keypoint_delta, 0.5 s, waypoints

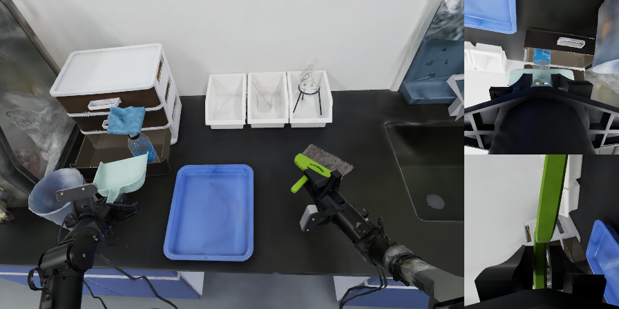R 144 651 386, -49 9 87, -16 97 -20, 16. L -341 594 311, -8 58 81, -99 7 -15, 26. Camera 852, -7 81 59, 100 9 0

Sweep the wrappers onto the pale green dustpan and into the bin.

R490516483482519489493508492 L532547515555473523504476509
